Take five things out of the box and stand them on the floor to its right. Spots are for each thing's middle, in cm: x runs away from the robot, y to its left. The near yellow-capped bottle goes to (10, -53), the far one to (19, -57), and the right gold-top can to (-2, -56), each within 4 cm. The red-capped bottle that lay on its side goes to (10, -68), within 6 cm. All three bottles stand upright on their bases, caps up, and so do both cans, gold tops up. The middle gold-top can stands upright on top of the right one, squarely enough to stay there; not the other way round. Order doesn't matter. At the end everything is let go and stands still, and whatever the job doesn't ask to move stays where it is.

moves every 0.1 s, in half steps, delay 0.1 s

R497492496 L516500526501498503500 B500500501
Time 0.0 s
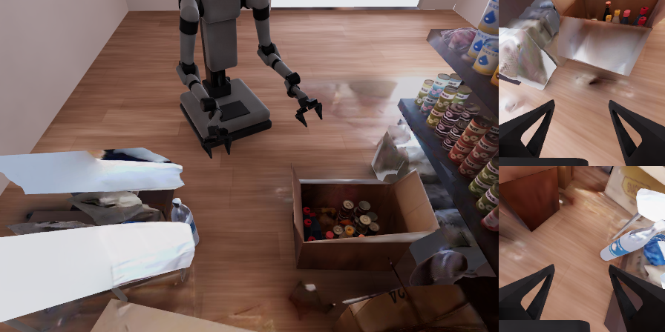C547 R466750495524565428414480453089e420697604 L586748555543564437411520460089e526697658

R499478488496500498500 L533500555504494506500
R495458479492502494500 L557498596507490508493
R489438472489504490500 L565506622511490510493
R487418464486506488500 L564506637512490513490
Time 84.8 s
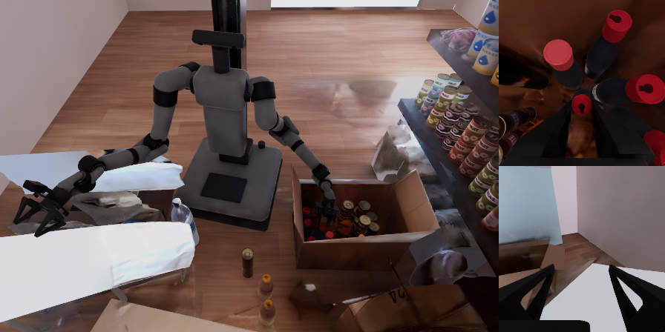C547 R338688362454511412412500547089e405707473 L583797428484581443403498525031e535720516

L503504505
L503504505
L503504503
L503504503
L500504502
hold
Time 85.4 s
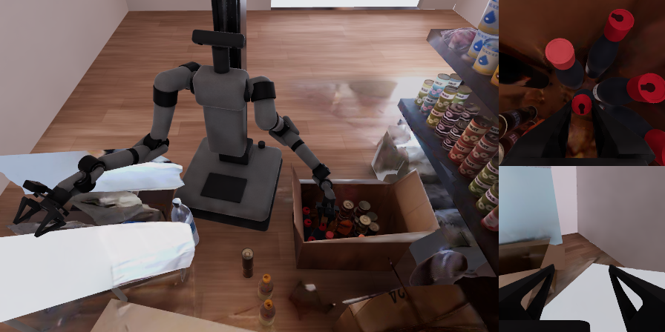C547 R338688362454511412412500547089e405707473 L584797429484581444403498524031e535720517

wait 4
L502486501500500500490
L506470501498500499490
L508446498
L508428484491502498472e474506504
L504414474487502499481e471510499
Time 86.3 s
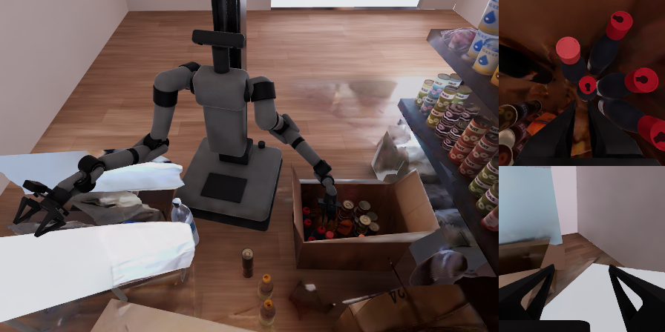C547 R338688362454511412412500547089e405707473 L587790431486582445403499523007e534719518

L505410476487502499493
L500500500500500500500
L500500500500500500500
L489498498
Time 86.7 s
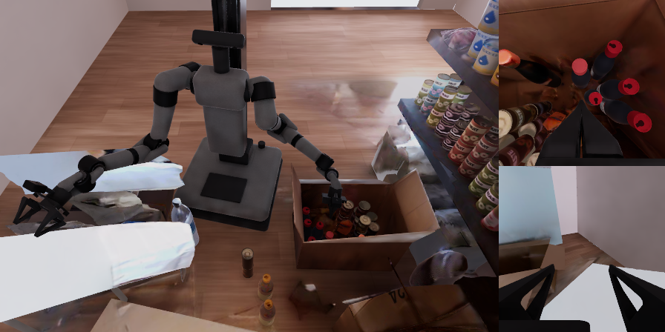C547 R338688362454511412412500547089e405707473 L589784431487581443402499521000e531720519

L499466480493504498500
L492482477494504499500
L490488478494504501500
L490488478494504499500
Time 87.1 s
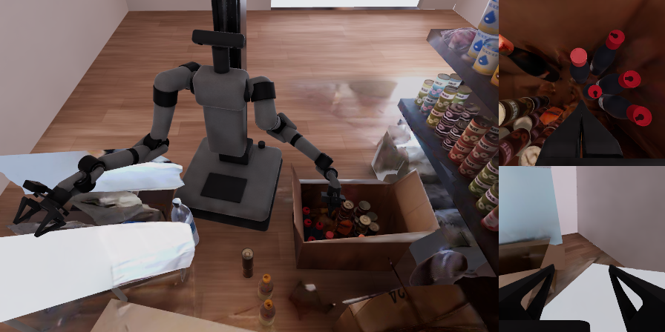C547 R338688362454511412412500547089e405707473 L589784433488582444402499520000e531720520

L478482477494514499540
L466478479494522499540
L465484484496524499540
L470494495498522499526e480508495
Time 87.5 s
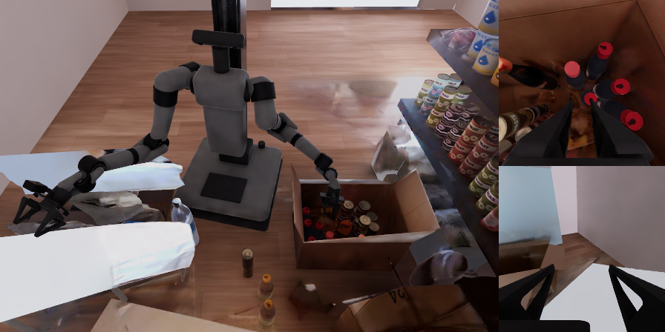C547 R338688362454511412412500547089e405707473 L586780430483580443404501529036e531720520

L470504495498520500512e473516484
L477508489498512499500
L487512491498508499500
L490516492
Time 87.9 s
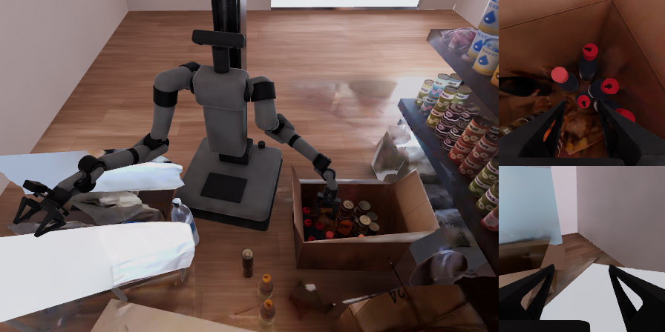C547 R338688362454511412412500547089e405707473 L581781429477580445408501540054e528721519

L497520495e477516475
L498518490e474518469
L495520489
L499522494
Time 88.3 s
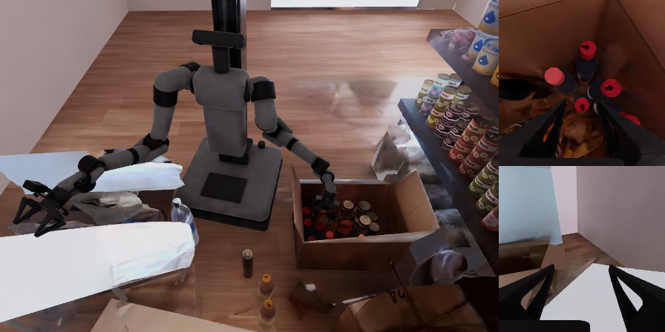C547 R338688362454511412412500547089e405707473 L580785428476580445409501541054e526722515

L499526494
L498526490e485512473
L500524490e482512469
L498520490
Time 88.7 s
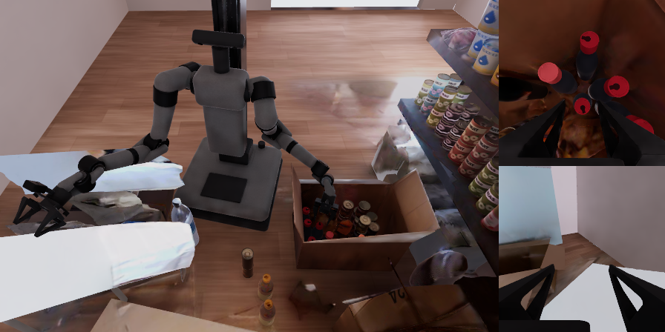C547 R338688362454511412412500547089e405707473 L579791427476580445409501541054e525724512

L501520494
L501522494
L498520492
L498516490e491506481
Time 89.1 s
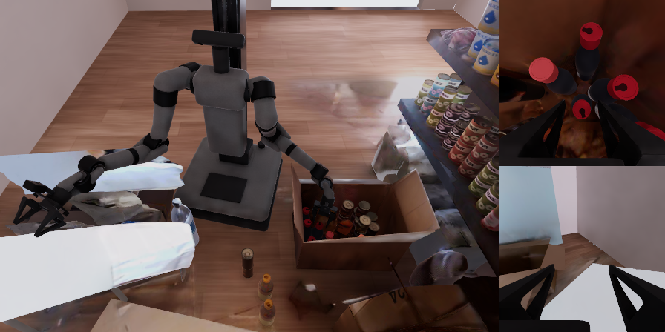C547 R338688362454511412412500547089e405707473 L579794427476580445409500540054e524724509

L502516491e491506480
L499514488
L499510496500500498460
L500504498500500498460
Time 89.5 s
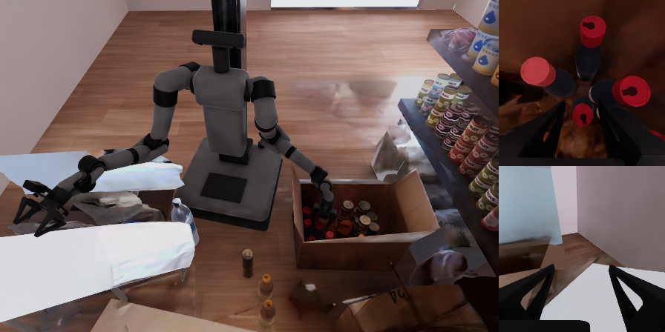C547 R338688362454511412412500547089e405707473 L579797426476580445409501541047e524725507

L499500496498500499460
L499500496498500499470
L499500496498500499470
L499500496498500499470
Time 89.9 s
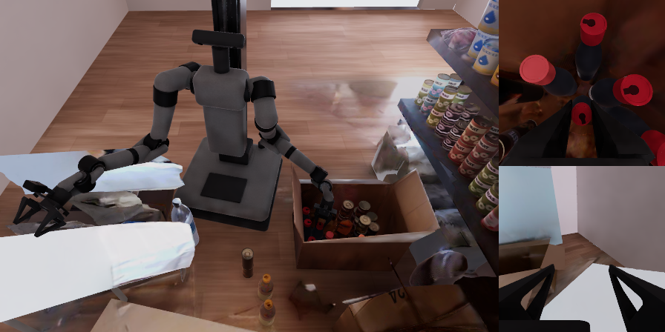C547 R338688362454511412412500547089e405707473 L579798426477580445409501541030e523725506

L500482498e485504496
L500462498e479504499
L503438497
L505426495
